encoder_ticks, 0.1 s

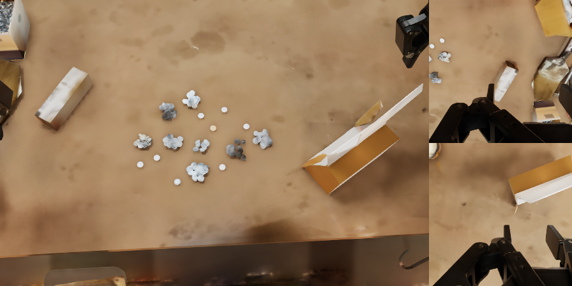R joints -1 -14 -1 -131 -3 113 -8, 453 -331 298, -7 -3 -100, -11 99 -3, 45. L joints -3 -24 5 -144 3 130 10, 456 334 301, 18 2 -98, 19 98 5, 75. Camera 120 37 851, 39 -6 -92, -14 -99 0
2039,1891,2037,561,2013,3336,1955,45,2013,1772,2106,411,2081,3533,2163,75

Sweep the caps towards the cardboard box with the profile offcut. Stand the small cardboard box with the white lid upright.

2045,2044,2038,695,2015,3241,1924,44,2000,1909,2098,522,2092,3491,2185,75
